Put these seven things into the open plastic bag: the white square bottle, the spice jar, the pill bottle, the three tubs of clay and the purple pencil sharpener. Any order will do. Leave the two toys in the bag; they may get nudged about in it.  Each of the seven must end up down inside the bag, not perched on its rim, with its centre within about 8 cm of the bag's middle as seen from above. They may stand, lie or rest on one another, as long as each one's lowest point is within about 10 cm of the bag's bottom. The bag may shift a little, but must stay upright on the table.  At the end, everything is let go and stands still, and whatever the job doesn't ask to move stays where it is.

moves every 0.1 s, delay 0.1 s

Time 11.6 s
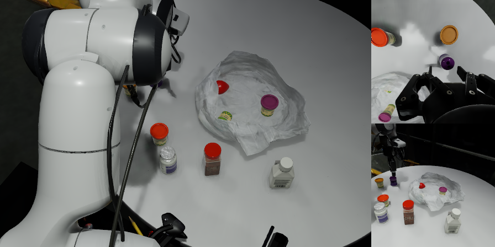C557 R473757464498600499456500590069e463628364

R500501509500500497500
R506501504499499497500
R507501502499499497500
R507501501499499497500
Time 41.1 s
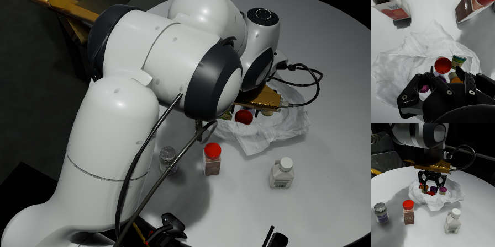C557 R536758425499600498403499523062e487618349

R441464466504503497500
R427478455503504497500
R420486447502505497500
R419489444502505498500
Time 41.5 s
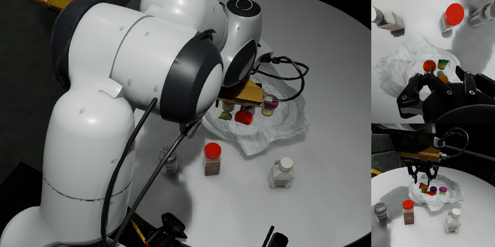C557 R522748420499600501403499524062e480607339

R422490443502505497500
R424491443502505497500
R433495448503504497500
R440500454503504497500
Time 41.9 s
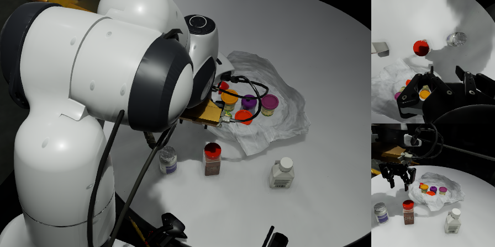C557 R498747406499600500404499527062e471599330

R457508462502503498500
R470514468500503498500
R484511479
R493506488
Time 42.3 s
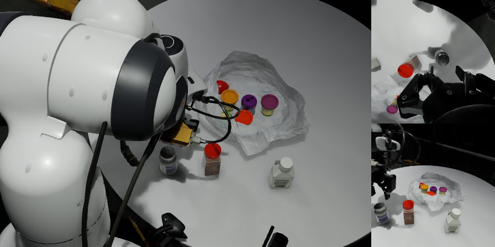C557 R485750395499600499404499529062e466596324

R497501496502501498500
R498500499502501498500
R498499499502501498500
R498499499502501498500
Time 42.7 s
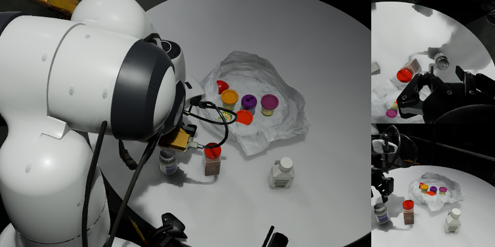C557 R484751393499600498404500529062e466596324

R498499499
R498499498
R499499498
R500498499
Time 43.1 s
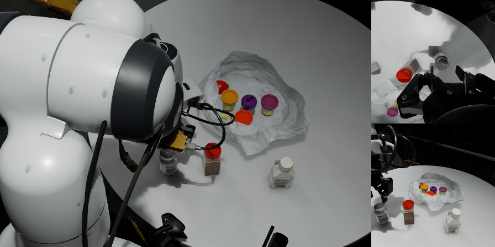C557 R484751393500600499405501530062e466596324

R501498499
R501498500
hold
hold
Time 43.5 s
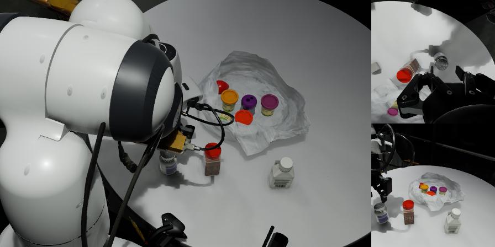C557 R484751393501600500405501530062e466596323

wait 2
R501508503501500500500
R503515506503500499500
R503523506
R502530504
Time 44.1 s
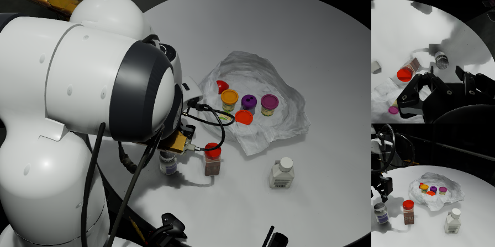C557 R484751393501600502405501530062e466596324

R500531503
R500529504
R499523501498500501500
R499518499497500501500
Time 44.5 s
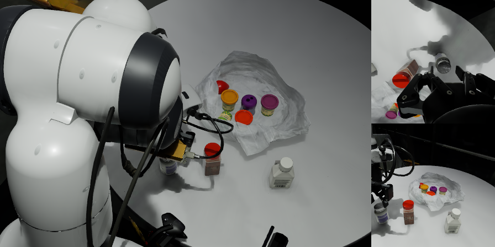C557 R484757393502600503405501530062e468598329

R500512501
R501509504
R501508505
R501507505
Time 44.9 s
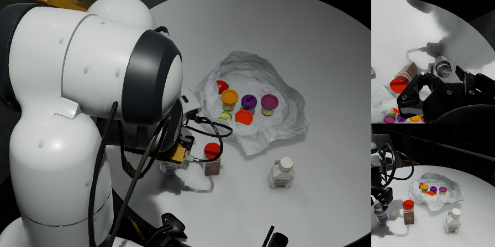C557 R484759391501600501405501530062e468599331

R501507505499500501460
R501507505499500501460
R501507505499500501460
R501505504499500501466
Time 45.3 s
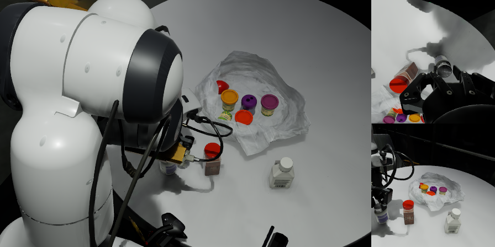C557 R484760392501600501405501530044e468600332

R501492500498500501476
R500481495496500502476
R509462506496500502476
R518443518
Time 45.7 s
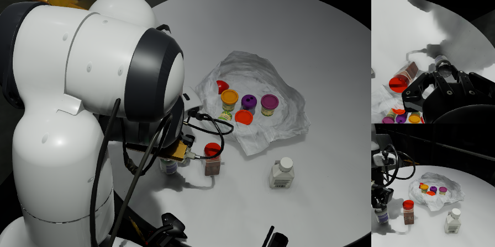C557 R484759392501600498405501530038e468600332

R532437535
R541439546
R547454553
R550468557
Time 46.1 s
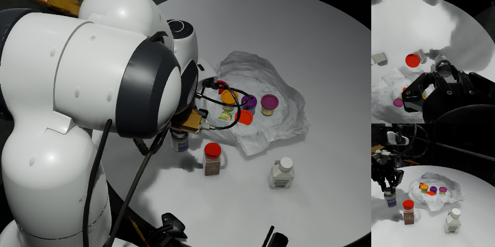C557 R494744403501600497405502531038e468597326

R553483560
R554494564499498502490
R555501567499498503490
R556504569499498503490
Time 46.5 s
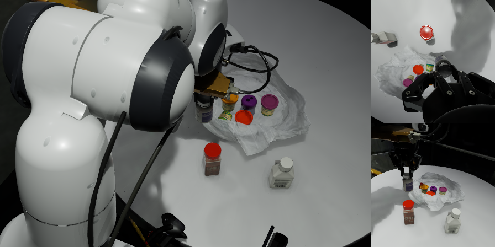C557 R510736420502600498405502531038e473601332

R556504571499498503490
R557504572499498503490
R551509566499498503490
R545514560500498503490
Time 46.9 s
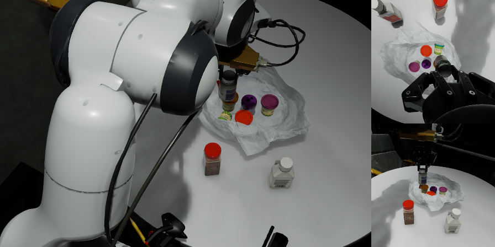C557 R526736439501600498405502530038e480612346

R531520546501498502490
R520523535503498501490
R510516523502498501490
R504507515502498501490
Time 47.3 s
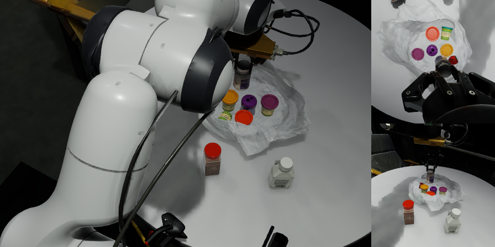C557 R536742450501600498405502530038e486624355

R502499511502498501490
R501495508502498501490
R500494506502498501490
R500495505
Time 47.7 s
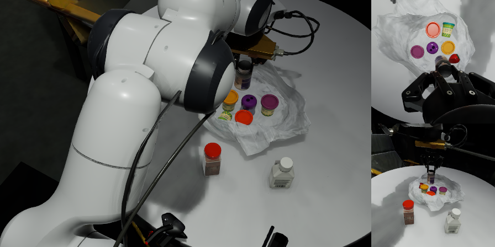C557 R536744452502600498405502530038e487627357

R499497503
R500498501
hold
hold
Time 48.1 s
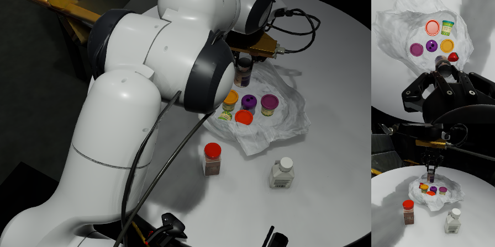C557 R536743454501600500404501528038e487627357

hold
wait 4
R500508502501501499490
R502517505503501499490
R502528505503502499490
